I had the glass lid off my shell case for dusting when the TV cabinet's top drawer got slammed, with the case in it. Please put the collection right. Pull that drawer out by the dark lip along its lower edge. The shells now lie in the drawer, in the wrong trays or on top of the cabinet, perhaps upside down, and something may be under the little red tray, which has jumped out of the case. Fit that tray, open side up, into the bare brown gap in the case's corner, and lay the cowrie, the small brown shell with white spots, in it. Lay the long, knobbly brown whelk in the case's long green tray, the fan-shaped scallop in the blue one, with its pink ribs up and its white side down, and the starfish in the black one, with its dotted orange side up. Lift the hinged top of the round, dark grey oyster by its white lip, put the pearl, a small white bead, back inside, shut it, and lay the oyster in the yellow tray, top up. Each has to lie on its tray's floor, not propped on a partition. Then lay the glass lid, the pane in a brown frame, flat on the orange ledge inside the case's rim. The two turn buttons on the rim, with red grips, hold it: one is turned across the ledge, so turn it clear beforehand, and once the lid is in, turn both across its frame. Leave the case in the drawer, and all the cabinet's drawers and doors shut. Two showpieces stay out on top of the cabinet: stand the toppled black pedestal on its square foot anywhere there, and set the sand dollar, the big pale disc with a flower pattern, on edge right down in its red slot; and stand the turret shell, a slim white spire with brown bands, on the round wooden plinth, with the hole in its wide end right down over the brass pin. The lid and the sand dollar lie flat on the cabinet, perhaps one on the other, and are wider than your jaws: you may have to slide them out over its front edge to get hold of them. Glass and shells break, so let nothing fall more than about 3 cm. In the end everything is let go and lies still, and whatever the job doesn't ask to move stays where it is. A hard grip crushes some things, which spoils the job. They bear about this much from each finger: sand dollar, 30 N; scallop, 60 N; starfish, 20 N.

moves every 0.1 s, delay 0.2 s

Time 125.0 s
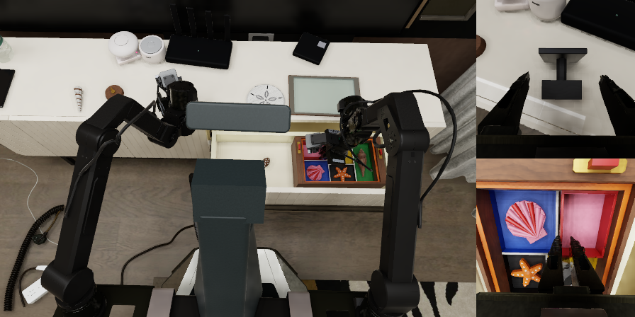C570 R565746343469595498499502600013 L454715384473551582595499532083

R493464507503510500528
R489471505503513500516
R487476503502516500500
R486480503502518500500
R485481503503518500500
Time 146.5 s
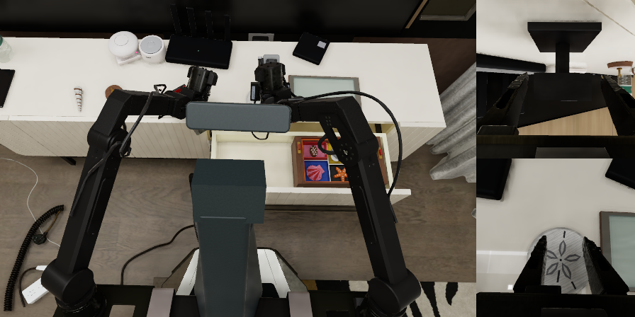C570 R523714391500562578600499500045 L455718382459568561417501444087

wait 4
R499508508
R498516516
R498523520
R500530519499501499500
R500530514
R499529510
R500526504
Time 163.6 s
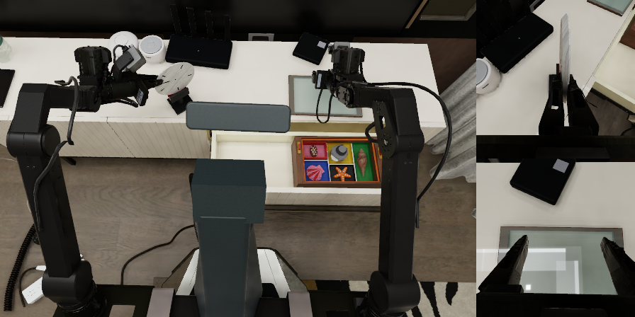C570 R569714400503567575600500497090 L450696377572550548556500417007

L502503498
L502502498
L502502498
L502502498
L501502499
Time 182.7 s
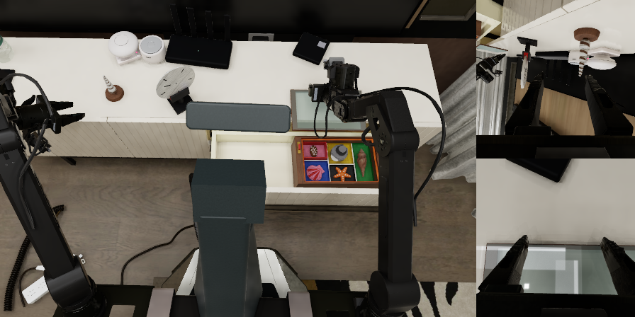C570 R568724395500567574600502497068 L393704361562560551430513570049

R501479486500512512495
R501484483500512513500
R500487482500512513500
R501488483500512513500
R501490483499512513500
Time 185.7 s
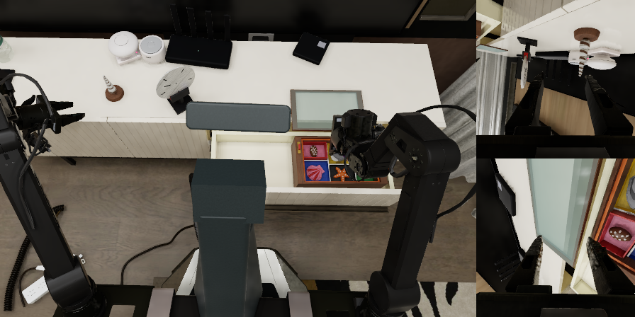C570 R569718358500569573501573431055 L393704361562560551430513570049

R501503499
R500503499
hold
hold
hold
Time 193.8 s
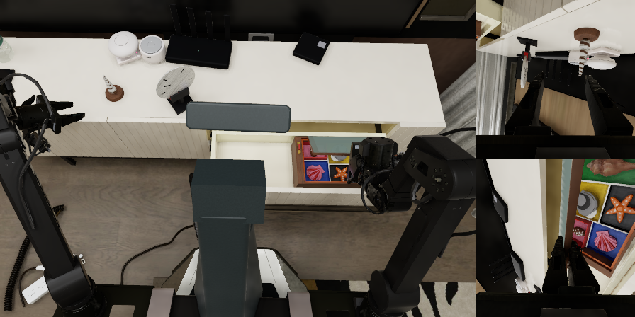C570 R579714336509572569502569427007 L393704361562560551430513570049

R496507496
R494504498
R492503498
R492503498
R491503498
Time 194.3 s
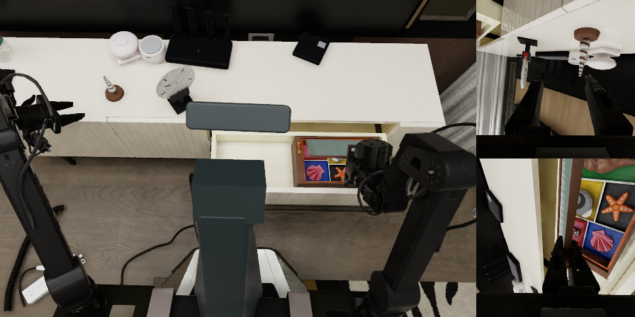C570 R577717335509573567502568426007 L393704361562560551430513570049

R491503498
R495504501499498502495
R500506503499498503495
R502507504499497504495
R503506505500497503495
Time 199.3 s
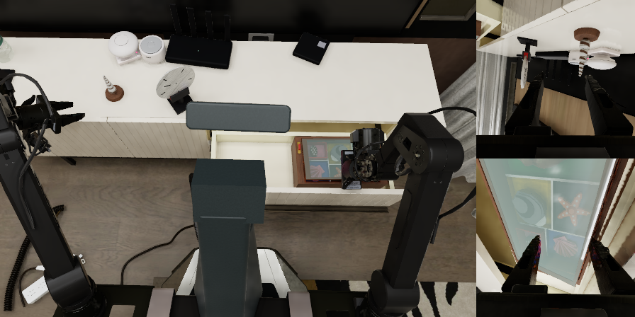C570 R578736329500595530502530405060 L393704361562560551430513570049

hold
hold
R501488505500500500462
R501475510500500500463
R505472519503494499477
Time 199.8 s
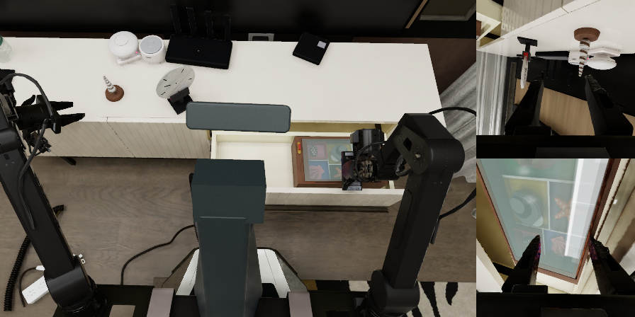C570 R578736326501597524502524403037 L393704361562560551430513570049

R507475526506488499495
R511485520503485499500
R513491517501484498500
R514494517501484497500
R514497516500483498500
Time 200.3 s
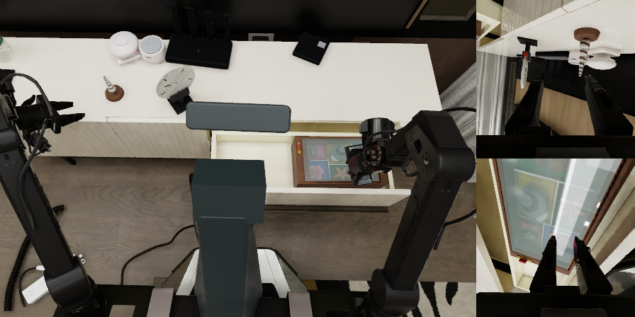C570 R582730331497597524524524406023 L393704361562560551430513570049

R515499515500483498500
R516499515500484497500
R515499514500483497500
R514499515499483498500
R515500514499483498500
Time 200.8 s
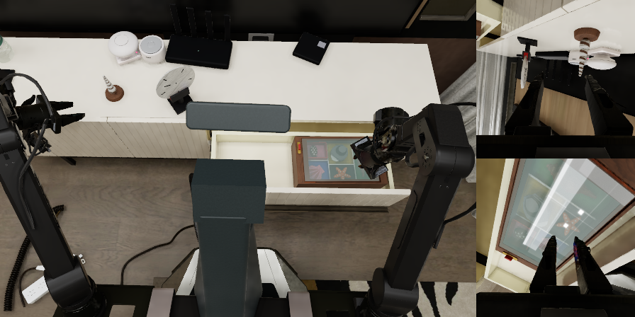C570 R589729335495598518558517420023 L393704361562560551430513570049

R515500515500483497500
R515500514500483497500
R515500514500483497500
R516500514499483497500
R516500514499483497500
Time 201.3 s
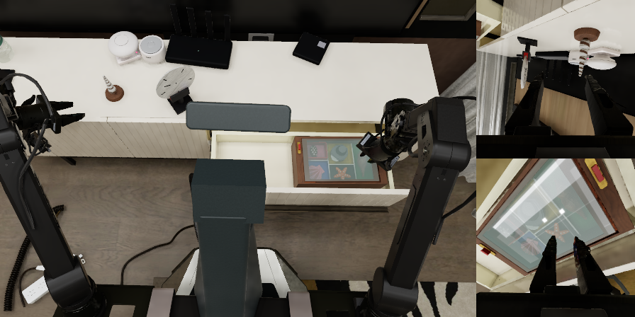C570 R595730337494599512579512441023 L393704361562560551430513570049

R516500515500483497500
R516501514500483497500
R516501514500483497500
R516500514499483497500
R515500514500484497500
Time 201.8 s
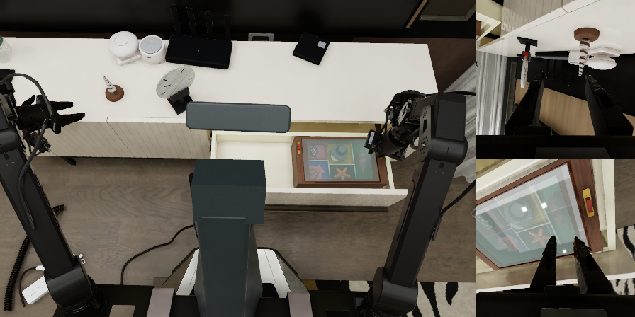C570 R601730341495600505595506470023 L393704361562560551430513570049

R513500513500487497500
R511500510500490497500
R506500509502494498500
R506500509502494499500
R507499509501491499500
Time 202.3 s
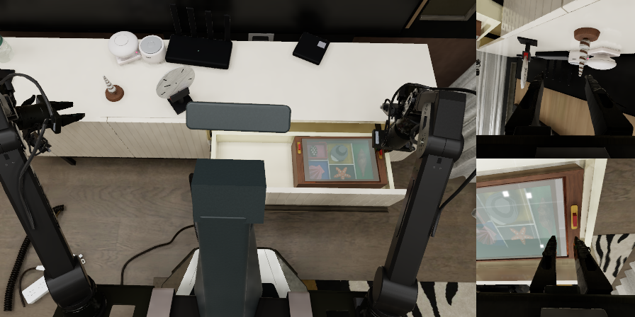C570 R606731343498600500599502490023 L393704361562560551430513570049

R509499511501491498500
R509499510501492498500
R506499509502495498500
R504498507
R502498507
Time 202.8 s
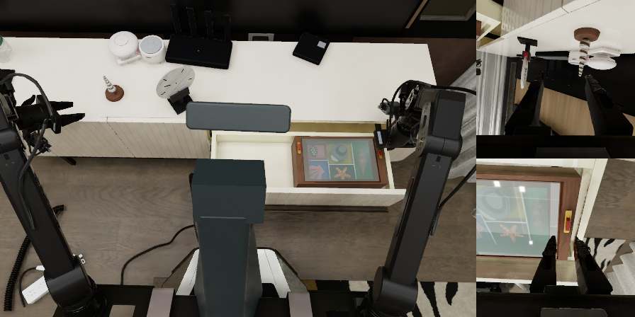C570 R609731344500600498600500504023 L393704361562560551430513570049

R502498507
R501498507
R502498507
R501498505
R501498504
R501499502
hold
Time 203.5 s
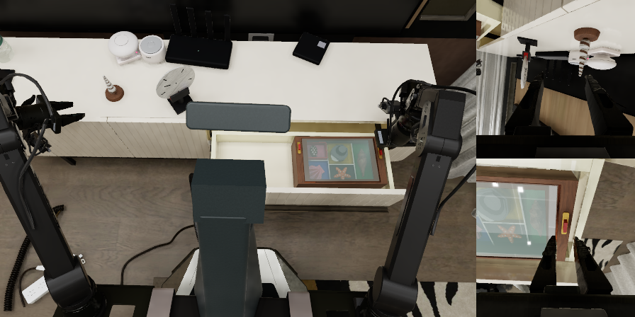C570 R609731345500600500600500504023 L393704361562560551430513570049

hold
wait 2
R500506500
R500510499
R500512498
R499513496
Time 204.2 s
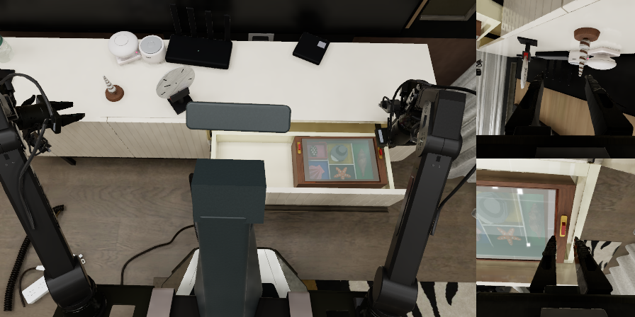C570 R610731346501600502600499505023 L393704361562560551430513570049

R499510497
R499509497
R499509498
R499510497
R499510497
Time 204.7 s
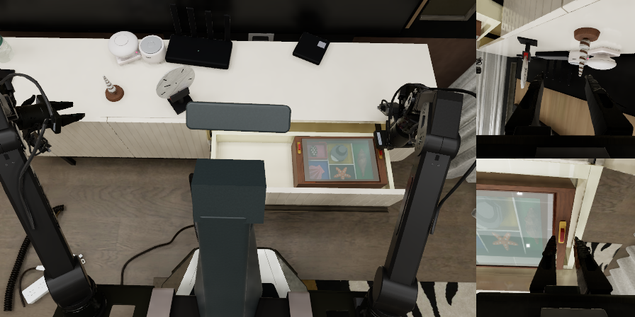C570 R610735346501600501600499505023 L393704361562560551430513570049

R498507497499501501483
R499504498499501501483
R499502498499500501493
R500502498
R500503498
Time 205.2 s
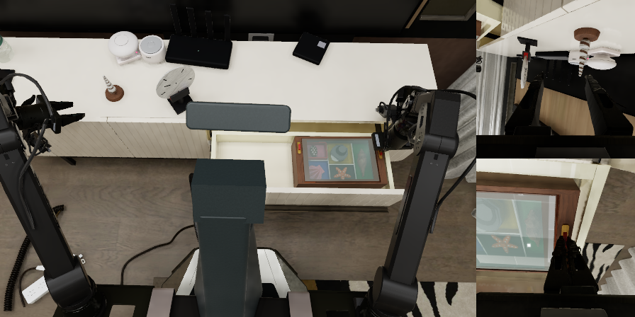C570 R610737346500600501600500504005 L393704361562560551430513570049

R500503498
R500502498499483500500
R500502498499465500500
R500502499500459499500
R500502499500459499500
R500502499500460499500
R501502500500460499500
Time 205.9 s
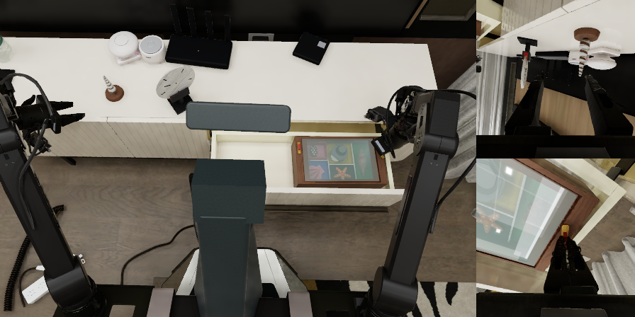C570 R609737346499600500581500558005 L393704361562560551430513570049

R501502500500459499500
R501502500501460499500
R501502500501460499500
R501501500501459499500
R501501501501477499514
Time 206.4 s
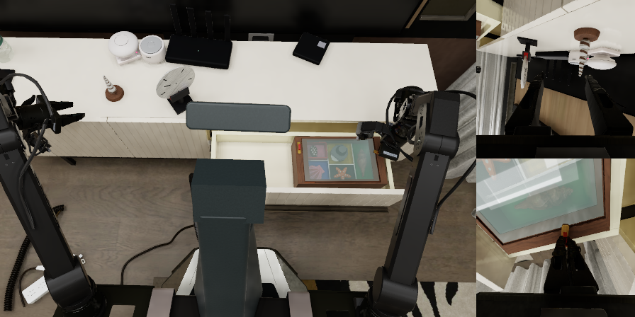C570 R609737345500600500518500598005 L393704361562560551430513570049

R501501501501496500514
R500500500500500500508
hold
hold
hold
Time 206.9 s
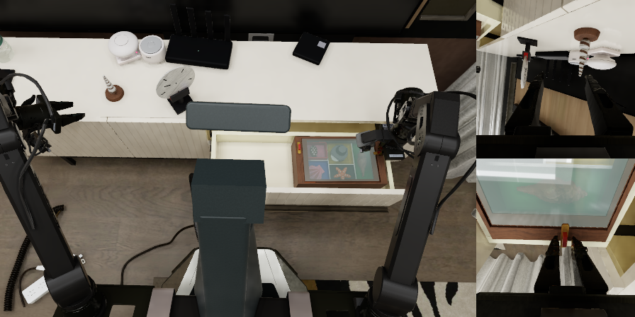C570 R610738345500600500498500600018 L393704361562560551430513570049

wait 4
R497486501500501500505
R495473501500501500505
R487475503501508500500
R481483506503516499500
R473493503501518500500
R470497501500517500500
R469499500500517501500
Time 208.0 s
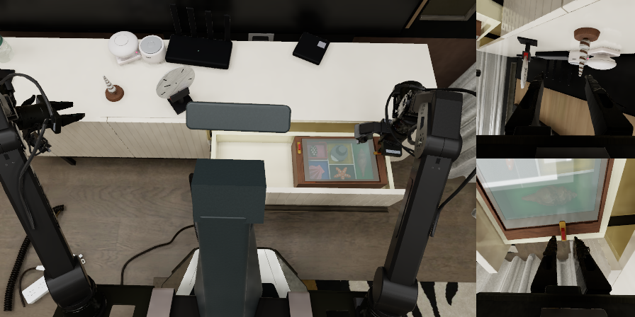C570 R604731346501600500520499598022 L393704361562560551430513570049

R468498501500517501500
R468498500500517500500
R468499501500517500500
R468498502500517501500
R468498501500517501500
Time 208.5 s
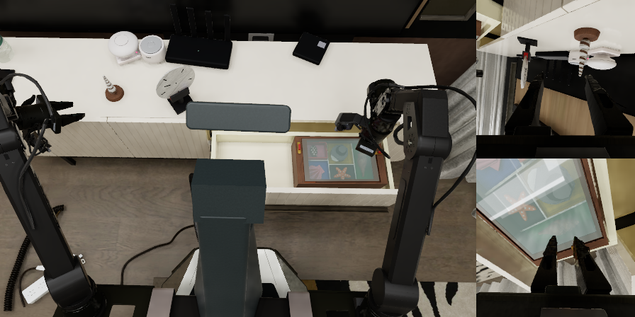C570 R589731346501600500556500583022 L393704361562560551430513570049

R468499501500517501500
R468500501500517501500
R469501501500517500500
R469501500499517500500
R468501500499517501500
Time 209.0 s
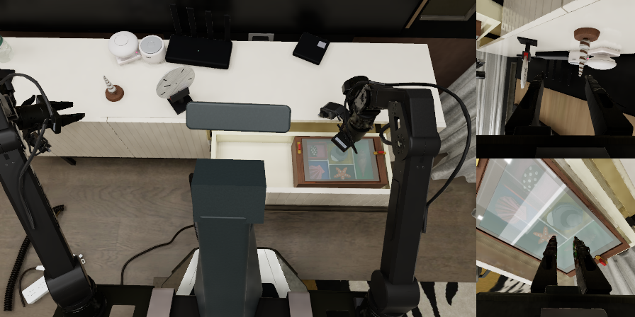C570 R576730348501600501580499561022 L393704361562560551430513570049

R468502500500517501500
R469502500500517500500
R469502499499517500500
R470502500499516500500
R474502499499513500500
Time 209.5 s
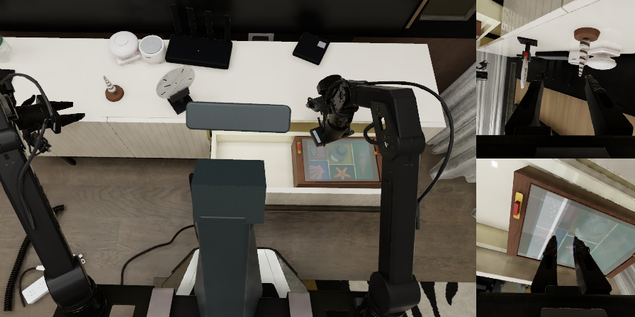C570 R562730349501600501596499529022 L393704361562560551430513570049

R479502499500509501500
R488502499500504501500
R491501500500504500500
R490501500500506500500
R489501500499505500500
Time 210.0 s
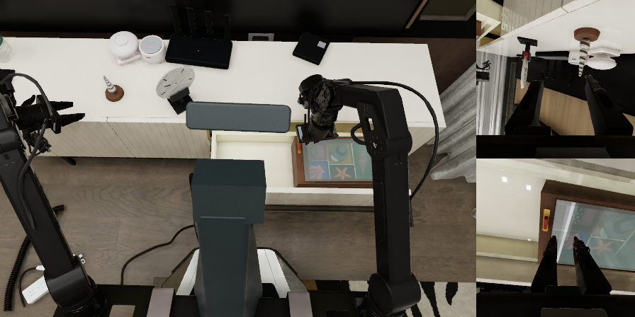C570 R554730349500600501599500510022 L393704361562560551430513570049

R490501499499505500500
R491502500500505500500
R491502499500504500500
R492501499500504500500
R495501499
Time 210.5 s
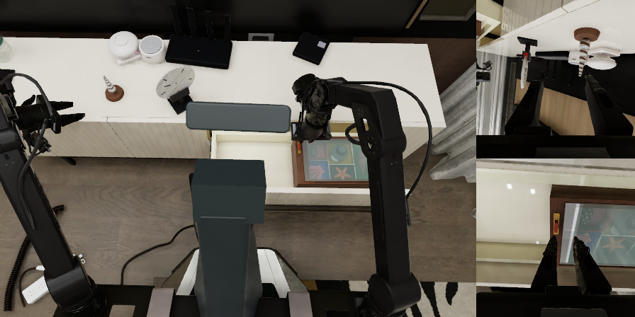C570 R550730349500600501600500501022 L393704361562560551430513570049

R498501500
hold
hold
hold
hold
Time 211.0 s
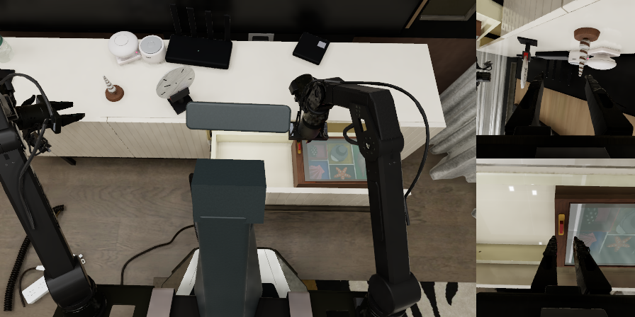C570 R549730349500600501600500500022 L393704361562560551430513570049

R498507498499499499500
R497511497499498499500
R497511497
R498510498
R499510499
R499510498500498500500
R500508498
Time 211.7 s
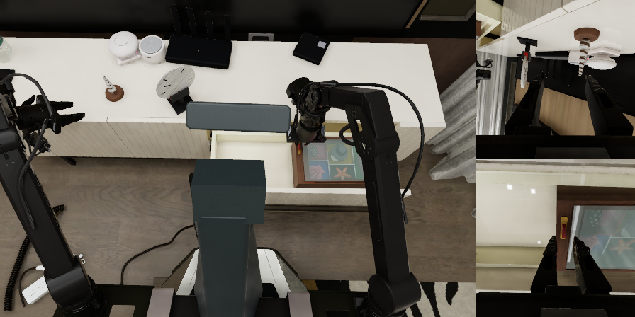C570 R548734349501600500600499500022 L393704361562560551430513570049

R500507498
R500508499
R501508499
R501505499499500500484
R500503499499500500484
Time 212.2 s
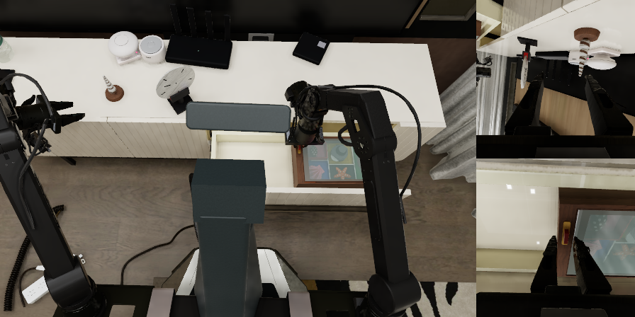C570 R547738348500600500600499502022 L393704361562560551430513570049

R500501500500500500493
hold
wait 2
R499501500500482501500
R499501500500464501500
R500501501500460500500
